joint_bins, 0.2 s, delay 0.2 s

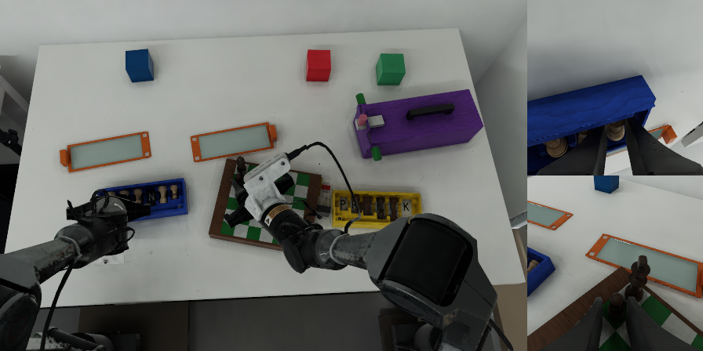R joints 57 112 -42 32 -39 -15, 306 36 51, 72 47 -50, 55 -84 0, 18. L joints -21 92 -25 75 26 89, 277 295 25, 47 30 -83, -9 95 29, 15. Camera 0 -1 853, 37 -1 -93, -3 -100 0

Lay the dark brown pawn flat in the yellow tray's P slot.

128 128 128 128 128 128 0 128 128 128 128 127 128 79
